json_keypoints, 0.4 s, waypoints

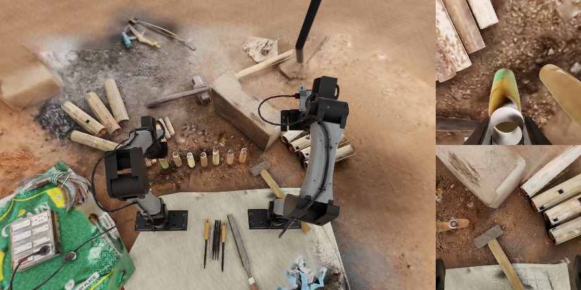R 268 -280 403, 45 -2 -89, -3 -100 0, 98. L 285 259 123, 13 -1 -99, 5 -100 2, 24. Camera -158 -1 1064, 46 0 -89, -2 -100 0
{"right": {"points": [214.1, -277.4, 510.1, 269.8, -220.5, 402.6, 265.8, -338.6, 403.0]}, "left": {"points": [268.6, 260.7, 242.0, 285.7, 236.7, 123.6, 283.3, 281.1, 122.6]}}

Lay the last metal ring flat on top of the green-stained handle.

{"right": {"points": [214.1, -277.3, 510.3, 270.0, -220.4, 402.9, 265.8, -338.5, 403.2]}, "left": {"points": [268.8, 260.7, 240.5, 285.1, 238.6, 122.0, 282.8, 279.1, 121.0]}}
